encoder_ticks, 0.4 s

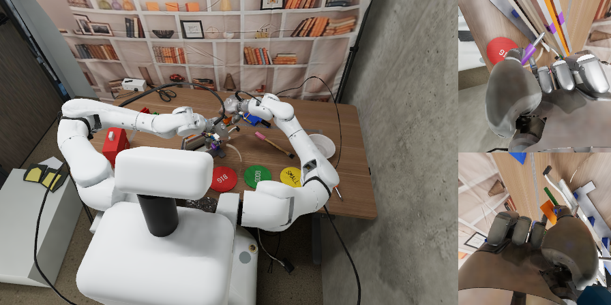R joints -15 -45 -39 -100 -41 32 38, 587 -52 210, 31 -4 -95, -69 -70 -19, 18, tips -61 -152 229, -58 -179 229, -31 -148 132, -10 -150 128, 9 -157 121. L joints -30 47 98 -141 34 27 -56, 422 1 219, 22 45 -87, 75 -65 -15, 12, tips -54 160 214, -57 185 217, -28 156 122, -8 158 118, 12 163 109. Camera -287 -155 1106, 61 7 -79, 11 -99 0
1881,1534,1609,910,1582,2413,2478,18,-61,-152,229,-58,-179,229,-31,-148,132,-10,-150,128,9,-157,121,1703,2584,3161,441,2438,2353,1406,12,-54,160,214,-57,185,217,-28,156,122,-8,158,118,12,163,109

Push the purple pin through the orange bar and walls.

1884,1536,1609,919,1595,2420,2474,0,-61,-152,229,-58,-178,229,-31,-148,132,-10,-150,128,9,-157,121,1703,2584,3161,441,2438,2353,1406,0,-54,160,214,-56,185,217,-28,156,122,-8,158,118,12,163,109
